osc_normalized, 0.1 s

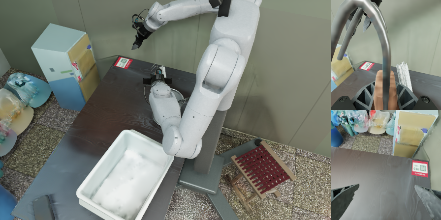R 515 -265 359, 57 9 -81, 14 -99 -1, 82. L 332 -105 331, 44 -83 -35, -90 -43 -11, 15. Camera -41 822 1327, 20 -58 -79, -95 -33 0

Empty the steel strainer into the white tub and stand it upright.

[0.000, 0.000, 0.000, 0.000, 0.000, 0.000, -0.99, 0.001, 0.011, 0.036, 0.016, -0.024, 0.001, 1.00]
